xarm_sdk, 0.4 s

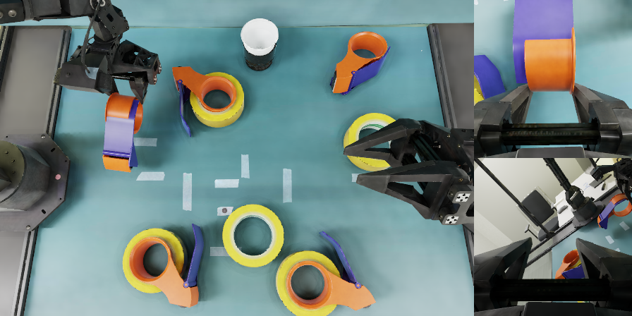R -35 -139 302, 1 100 1, 77 0 -64, 54. L 165 241 87, -32 4 -95, 14 99 0, 45. Camera -135 -4 679, 28 4 -96, 1 -100 -4
right.set_servo_cartesian([-34.9, -138.9, 301.6, -89.4, -50.2, -0.8])
right.set_gripper_position(739)
left.set_servo_cartesian([164.9, 241.2, 87.4, -179.7, -19.0, 171.9])
left.set_gripper_position(614)

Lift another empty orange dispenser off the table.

right.set_servo_cartesian([-34.9, -139.1, 301.7, -89.4, -50.3, -0.8])
right.set_gripper_position(748)
left.set_servo_cartesian([130.4, 198.0, 137.0, -180.3, -9.4, 173.7])
left.set_gripper_position(0)
